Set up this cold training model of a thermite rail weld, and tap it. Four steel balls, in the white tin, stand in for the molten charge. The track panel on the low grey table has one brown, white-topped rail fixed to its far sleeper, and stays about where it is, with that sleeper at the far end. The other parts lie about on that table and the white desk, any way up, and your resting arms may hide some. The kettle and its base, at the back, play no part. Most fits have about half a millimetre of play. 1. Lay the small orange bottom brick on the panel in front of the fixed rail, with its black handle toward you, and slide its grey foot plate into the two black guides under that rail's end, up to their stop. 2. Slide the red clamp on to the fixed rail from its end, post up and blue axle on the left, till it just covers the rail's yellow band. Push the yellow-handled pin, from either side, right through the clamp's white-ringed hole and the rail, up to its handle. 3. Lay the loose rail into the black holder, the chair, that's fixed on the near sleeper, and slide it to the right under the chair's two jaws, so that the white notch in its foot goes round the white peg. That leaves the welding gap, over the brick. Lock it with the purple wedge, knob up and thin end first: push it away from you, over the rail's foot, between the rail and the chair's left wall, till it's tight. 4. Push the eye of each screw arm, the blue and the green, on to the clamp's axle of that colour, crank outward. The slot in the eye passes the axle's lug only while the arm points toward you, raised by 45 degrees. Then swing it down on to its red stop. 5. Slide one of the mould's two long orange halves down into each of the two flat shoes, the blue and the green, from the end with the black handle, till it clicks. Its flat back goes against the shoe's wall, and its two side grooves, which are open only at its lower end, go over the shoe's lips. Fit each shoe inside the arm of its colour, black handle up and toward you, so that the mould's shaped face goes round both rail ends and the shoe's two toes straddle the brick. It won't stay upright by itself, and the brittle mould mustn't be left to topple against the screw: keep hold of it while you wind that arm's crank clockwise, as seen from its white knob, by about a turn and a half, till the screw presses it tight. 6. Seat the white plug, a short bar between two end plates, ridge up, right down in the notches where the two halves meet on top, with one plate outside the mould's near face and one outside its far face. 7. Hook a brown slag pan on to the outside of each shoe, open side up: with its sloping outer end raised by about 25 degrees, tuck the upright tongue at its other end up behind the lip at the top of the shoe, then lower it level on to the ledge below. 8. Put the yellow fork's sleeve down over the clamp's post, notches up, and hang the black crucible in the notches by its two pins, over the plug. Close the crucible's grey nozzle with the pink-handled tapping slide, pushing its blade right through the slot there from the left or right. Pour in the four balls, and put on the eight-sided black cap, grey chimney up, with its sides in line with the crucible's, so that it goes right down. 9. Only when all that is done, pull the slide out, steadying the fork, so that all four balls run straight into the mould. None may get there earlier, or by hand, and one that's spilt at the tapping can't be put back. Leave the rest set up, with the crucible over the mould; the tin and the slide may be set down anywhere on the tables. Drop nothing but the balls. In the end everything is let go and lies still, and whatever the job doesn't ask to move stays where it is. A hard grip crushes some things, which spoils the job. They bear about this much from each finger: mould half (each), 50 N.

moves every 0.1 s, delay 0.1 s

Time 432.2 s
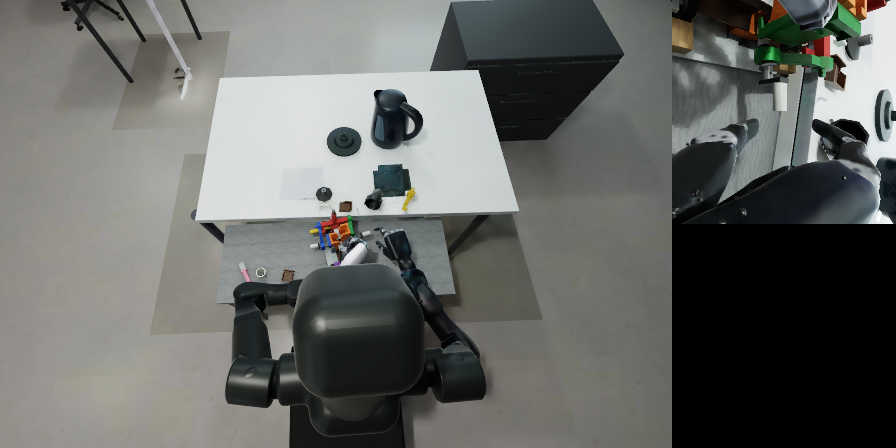C567 R529764350447562558483425564042e588758254 L508755344476528593597503525013e426745291

L502506498
L502507498
L502506497
L502504497
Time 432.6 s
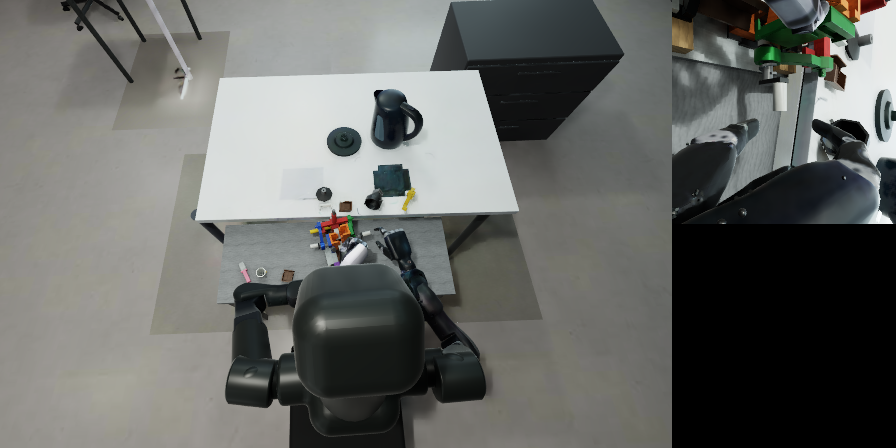C567 R529764350447562558483425564042e588758254 L508756344476527593597503525013e426746290

L502503497
L502503498
L502503497
L502503498
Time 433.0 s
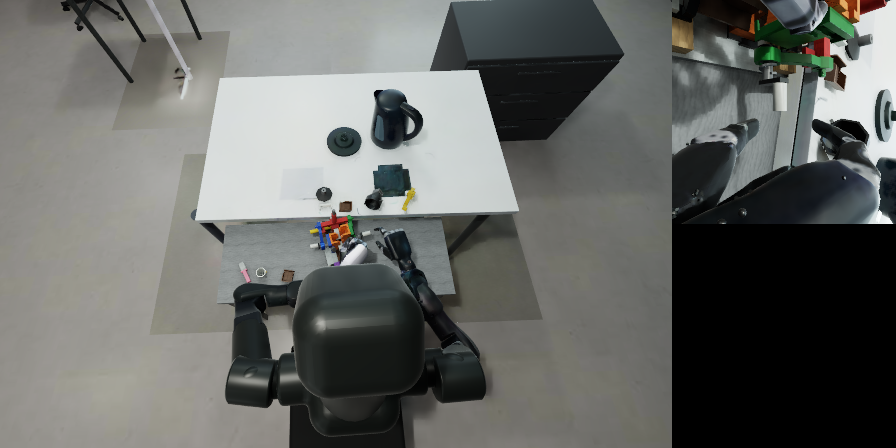C567 R529764350447562558483425564042e588758254 L508756344476527593597502524013e426746290

L502503498
L501502499
hold
hold
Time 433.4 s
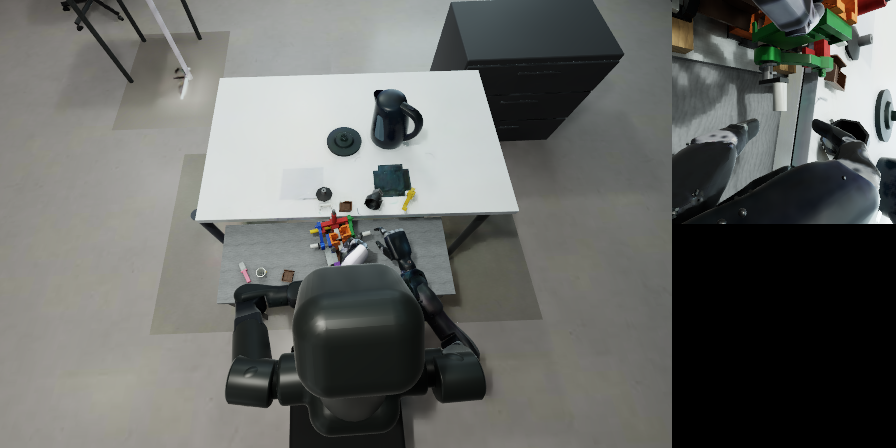C567 R529764350447562558483425564042e588758254 L509757344476527593597502524013e427746290

hold
L498497501
L497493502
L498490503
L499488503
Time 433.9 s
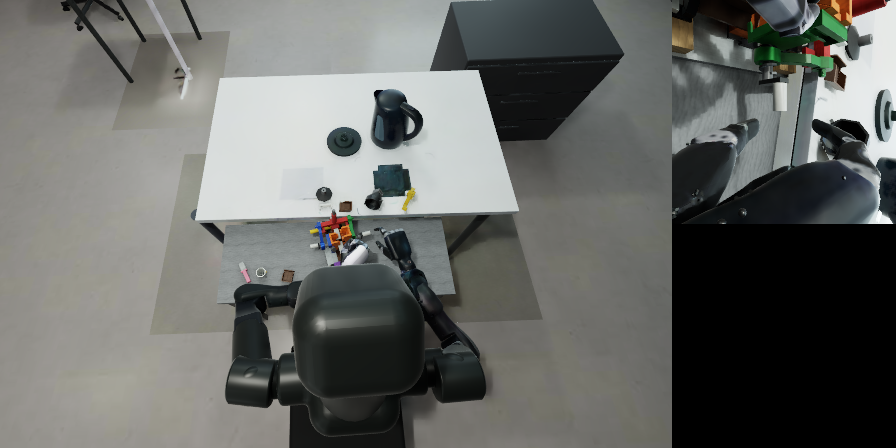C567 R529764350447562558483425564042e588758254 L509757343477529593597502523013e427746290

L498486503
L498486503
L498489503
L498492503
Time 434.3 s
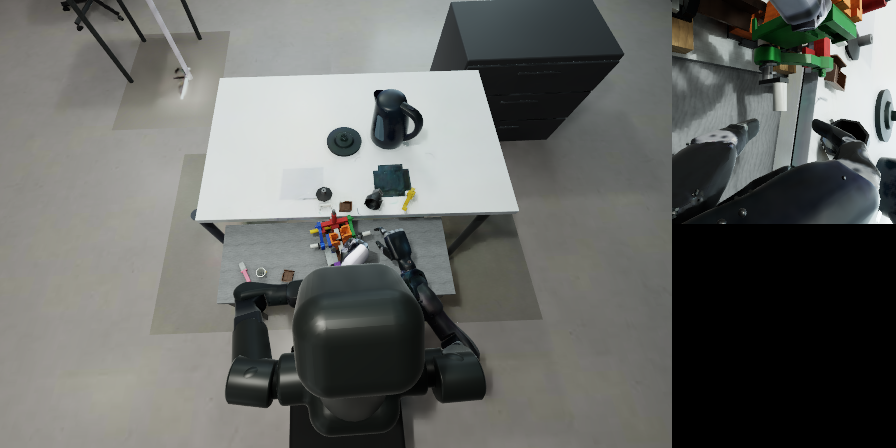C567 R529764350447562558483425564042e588758254 L509754343477529593597502523013e426745291

L498494503
L498494503
L499496502
L500497501
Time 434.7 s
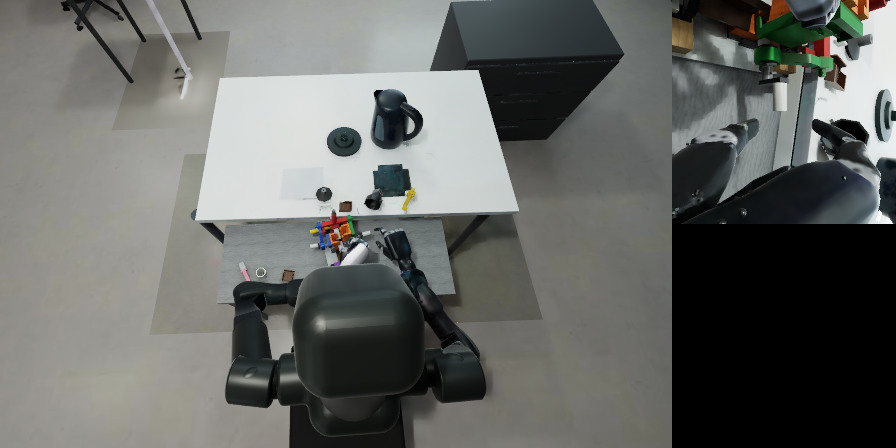C567 R529764350447562558483425564042e588758254 L509753343477529593597502523013e426745291

hold
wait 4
L503502499500500501493
L507504498500501502493
L506506498
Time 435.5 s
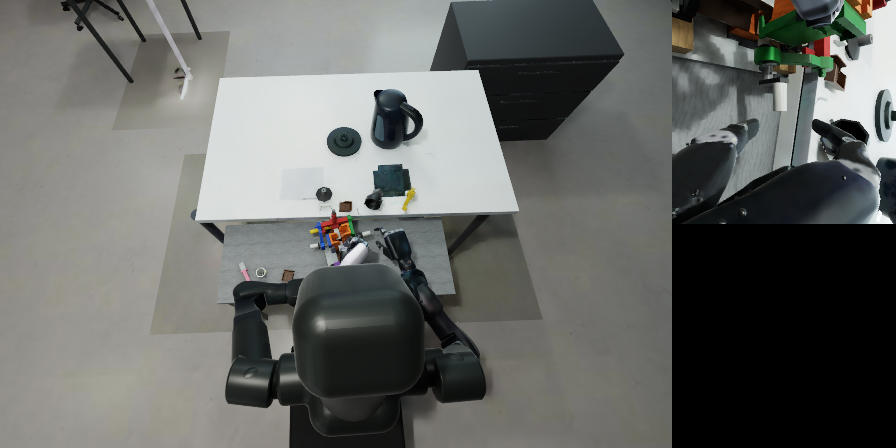C567 R529764350447562558483425564042e588758254 L509753344477528593597503523013e426744291

L505506497500502500493
L501505497
L498504497
L497503498
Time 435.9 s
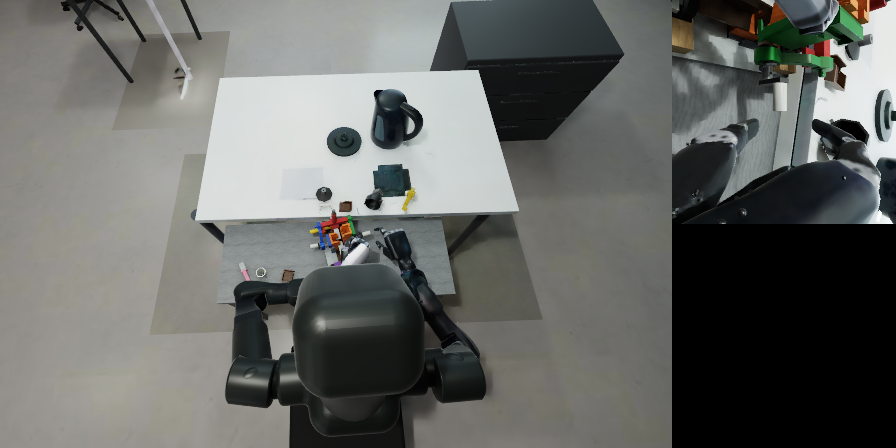C567 R529764350447562558483425564042e588758254 L509754343477528593597504523013e427744292

L497503498
L498503498
L499504498
L503503498
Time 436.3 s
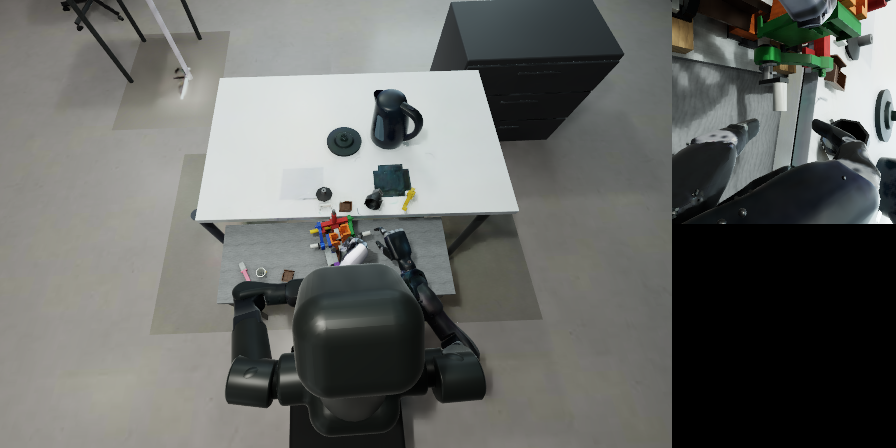C567 R529764350447562558483425564042e588758254 L508754344477528593597504523013e426744291

L506502499
L506503499
L505506498
L502507498
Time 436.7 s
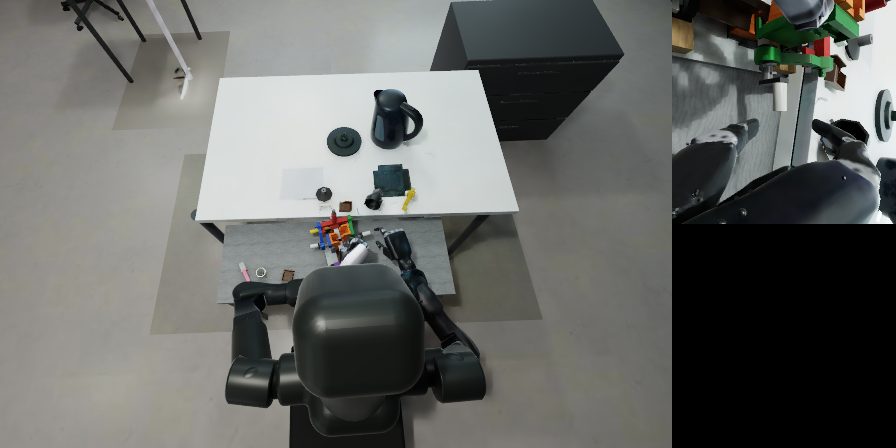C567 R529764350447562558483425564042e588758254 L508755344477527593597504523013e426745291

L500507498
L500507498
L500507498
L501506498
